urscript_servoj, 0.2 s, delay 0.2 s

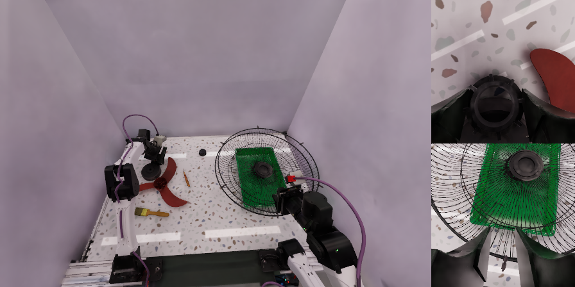R joints 9 25 48 -49 0 0, 186 -274 256, 88 14 -45, 15 -99 0, 33. L joints 3 143 124 -48 13 24, 547 305 32, 38 -21 -90, -41 -91 4, 68. Camera -75 -11 879, 66 -4 -75, -6 -100 0
servoj([0.1563, 0.4385, 0.8407, -0.8575, 0.0019, -0.0012]) # right
rq_move(160) # right
servoj([0.0525, 2.4979, 2.1691, -0.8425, 0.2296, 0.4137]) # left
rq_move(57) # left

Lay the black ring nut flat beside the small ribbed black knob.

rq_move(155) # right
servoj([-0.0043, 2.3013, 1.9487, -0.5964, 0.3757, 0.4215]) # left
rq_move(175) # left
